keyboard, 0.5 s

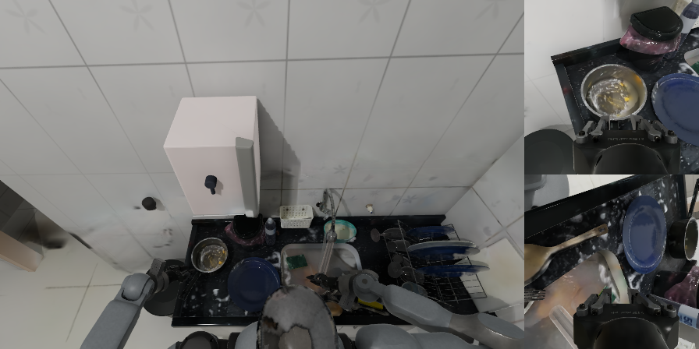R 180 1187 387, -59 73 35, -64 -68 34, 27. L -360 1128 422, 33 78 53, 90 -9 -43, 35. Camera 1305, -2 76 65, 100 3 0

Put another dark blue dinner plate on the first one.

R> d125 r73 s6 k5 e14 l6 x1
